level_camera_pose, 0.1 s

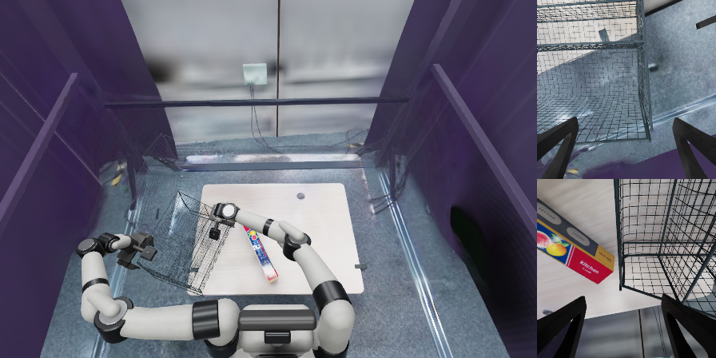R -208 1157 577, 9 96 26, -95 1 31, 71. L -498 1060 369, 19 98 -5, -37 3 -93, 89. Camera 1323, -1 82 57, 100 2 0
R448789394509596526405501531071 L375765342519598495463503407089

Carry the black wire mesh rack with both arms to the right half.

R448789394509596526405501531072 L372765338517598494467500406089
